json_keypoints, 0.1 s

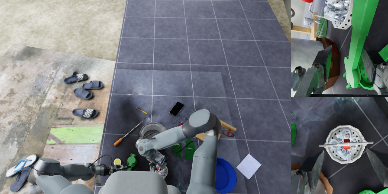R 218 -100 235, -19 -29 -94, -83 55 0, 63. L 206 121 101, 17 -90 -40, -37 32 -87, 41. Camera 73 -28 1434, 49 3 -87, 4 -100 -1
{"right": {"points": [241.0, -65.3, 347.9, 252.9, -122.5, 235.1, 183.7, -76.8, 235.1]}, "left": {"points": [185.7, 229.3, 148.3, 194.3, 130.5, 74.2, 216.9, 111.5, 127.0]}}

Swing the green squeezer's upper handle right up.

{"right": {"points": [241.3, -65.7, 347.7, 253.4, -123.0, 234.9, 183.5, -76.8, 235.1]}, "left": {"points": [214.3, 220.1, 186.6, 216.1, 120.6, 113.2, 251.1, 105.4, 159.0]}}
